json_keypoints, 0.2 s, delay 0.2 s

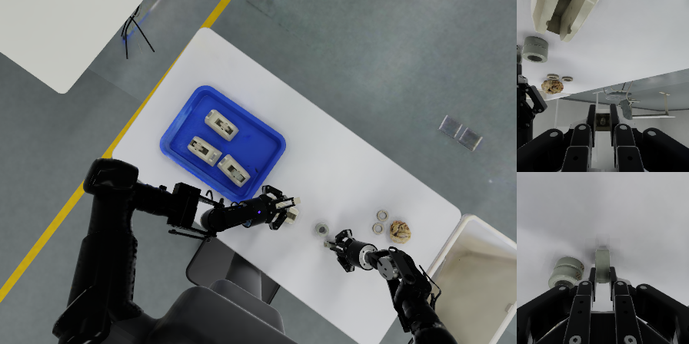R 270 -186 48, -21 27 -94, -79 -62 0, 18. L 308 33 147, 58 -58 -57, 70 71 0, 17. Camera 306 148 1003, 3 2 -100, 56 -83 0
{"right": {"points": [295.2, -218.9, 161.1, 285.0, -174.6, 48.4, 255.0, -198.1, 48.4]}, "left": {"points": [237.7, 102.0, 215.4, 320.7, 45.6, 147.0, 294.9, 19.5, 147.1]}}

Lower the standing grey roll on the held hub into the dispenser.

{"right": {"points": [292.9, -219.0, 173.8, 275.5, -180.4, 61.0, 259.8, -192.8, 61.0]}, "left": {"points": [237.6, 102.0, 215.3, 318.6, 43.5, 147.0, 296.9, 21.5, 147.1]}}
